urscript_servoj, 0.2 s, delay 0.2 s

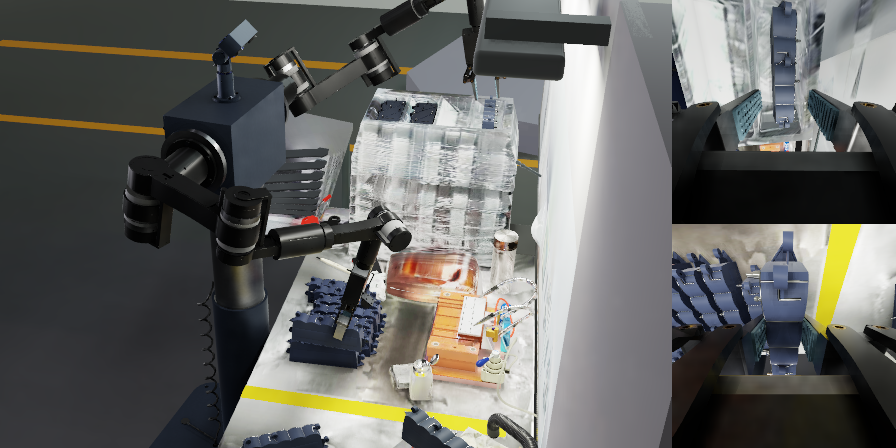R joints -12 77 -63 92 93 45, 406 -143 154, -26 -1 -97, 8 -100 -1, 34. L joints -34 52 -34 102 -113 89, 590 595 537, 16 17 -97, 97 16 19, 54. Torso joints 332. Base. Head 8 45. Camera 989 -1756 1425, -30 82 -49, 94 35 0
servoj([-0.2088, 1.3452, -1.0923, 1.6056, 1.6161, 0.7846]) # right
rq_move(153) # right
servoj([-0.5864, 0.9022, -0.5991, 1.7854, -1.9689, 1.5592]) # left
rq_move(91) # left
set_torso([0.332])
set_base([0.000, 0.000, 0.0000])
set_head([0.1385, 0.7834])

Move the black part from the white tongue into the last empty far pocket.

servoj([-0.2088, 1.2987, -1.1203, 1.6530, 1.5379, 1.0372]) # right
rq_move(168) # right
servoj([-0.5921, 0.8721, -0.6995, 1.7563, -1.9888, 1.4850]) # left
rq_move(87) # left
set_base([0.000, 0.000, -0.0004])
set_head([0.1372, 0.7821])
